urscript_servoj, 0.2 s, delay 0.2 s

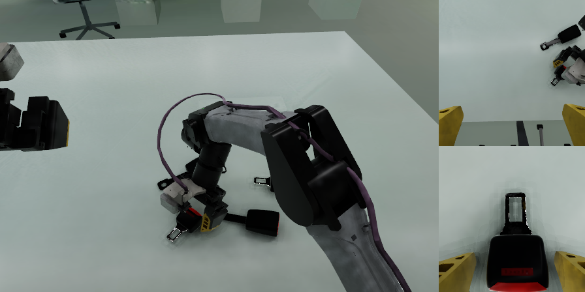R joints 31 144 117 -74 -32 -109, 328 70 18, -42 37 -83, 68 73 -2, 75. L joints 14 77 99 -84 7 12, 273 275 325, 48 -1 -88, 0 -100 1, 94. Camera -5 32 575, 70 -5 -71, -8 -100 0
servoj([0.5421, 2.5065, 2.0335, -1.2953, -0.5609, -1.9039]) # right
rq_move(52) # right
servoj([0.2385, 1.3408, 1.7254, -1.4645, 0.1215, 0.2028]) # left
rq_move(0) # left

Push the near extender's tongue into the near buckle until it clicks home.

servoj([0.5438, 2.5187, 2.0122, -1.2518, -0.5648, -1.8923]) # right
rq_move(163) # right
